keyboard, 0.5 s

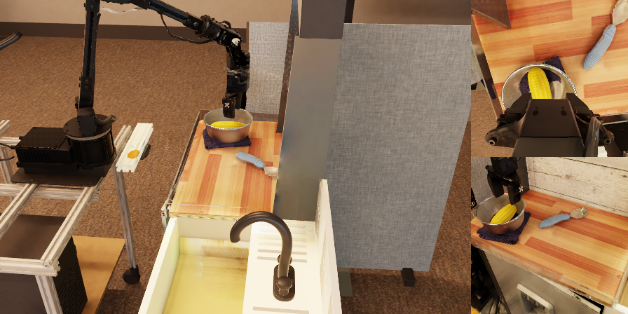R -9 488 987, -2 100 0, -24 0 -97, 46. Camera 575, 0 53 85, 100 0 0

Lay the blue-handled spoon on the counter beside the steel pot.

> d39 f21 s86 e20 l1
